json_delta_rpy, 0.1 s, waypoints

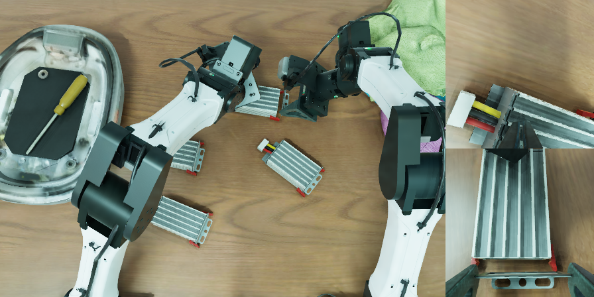R 454 -120 33, 11 67 -73, 99 -17 0, 64. L 464 -15 46, 46 -21 -86, 23 -91 34, 3. Camera 30 27 906, 33 -1 -94, 0 -100 1

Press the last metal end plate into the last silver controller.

{"right": {"position": {"x": -4.2, "y": 7.5, "z": -0.7}, "rotation": {"roll": 1.2, "pitch": 0.5, "yaw": 1.6}, "grip": 0.55}, "left": {"position": {"x": -3.7, "y": -3.7, "z": -7.0}, "rotation": {"roll": -0.2, "pitch": 1.4, "yaw": -0.7}, "grip": 0.04}}
